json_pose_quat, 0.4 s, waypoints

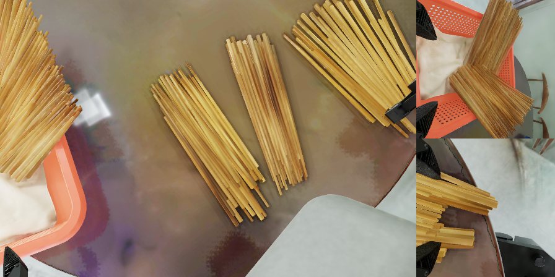R 211 -467 3, 2 1 -100, -17 98 1, 92. L 373 345 203, 79 -20 -59, -26 -97 -2, 92. Camera 192 33 989, 17 -11 -98, -54 -84 0
{"right": {"position": [0.211, -0.467, 0.003], "rotation": [0.012, -0.087, 0.996, 0.006], "gripper": 0.092}, "left": {"position": [0.373, 0.345, 0.203], "rotation": [0.051, 0.882, -0.120, 0.452], "gripper": 0.092}}

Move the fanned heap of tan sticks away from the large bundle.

{"right": {"position": [0.254, -0.476, 0.005], "rotation": [0.016, -0.094, 0.995, 0.002]}}
